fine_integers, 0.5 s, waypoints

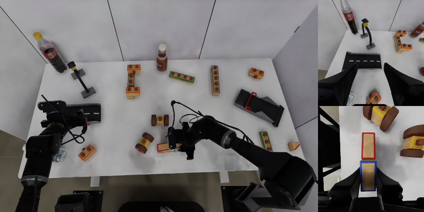R 202 -80 49, -3 27 -96, 100 6 -2, 31. L 299 330 181, 73 6 -69, 8 -100 0, 67. Camera 2 13 852, 43 -1 -90, -2 -100 0
20223,-7965,4936,-20039,-21242,-2526,3114,29944,33020,18146,-28509,-1063,-12302,6744

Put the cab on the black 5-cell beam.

20267,-8066,4105,-20048,-21332,-2511,1988,29931,33016,18138,-28513,-1065,-12299,6824
